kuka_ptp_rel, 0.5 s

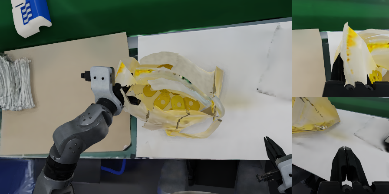R joints 48 -37 10 -41 18 -4 5, 156 -130 80, 84 39 -38, 42 -91 0, 0. L joints -8 70 12 -30 -103 48 32, 304 193 150, 77 -21 -60, -13 -98 17, 5. Camera 152 -11 711, 16 27 -95, 5 -96 -26

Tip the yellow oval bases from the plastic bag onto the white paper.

L: PTP_REL {A1 0.05, A2 -1.98, A3 -2.40, A4 0.02, A5 4.40, A6 -0.58, A7 -0.52}
L: GRIP(0.0)
